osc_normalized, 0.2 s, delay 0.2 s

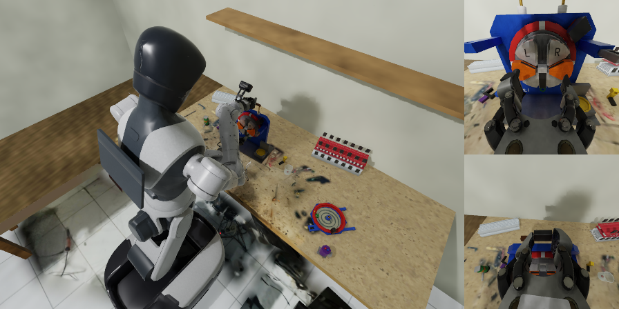R 605 43 349, 96 10 -25, 10 -100 0, 35. L 516 35 163, 99 10 13, 10 -99 0, 75. Camera -269 -590 1164, 47 43 -77, 67 -74 0

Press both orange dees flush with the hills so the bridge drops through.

[0.000, 0.000, 0.000, 0.000, 0.000, 0.000, 1.00, 0.043, 0.003, 0.003, 0.000, 0.000, 0.000, -0.23]
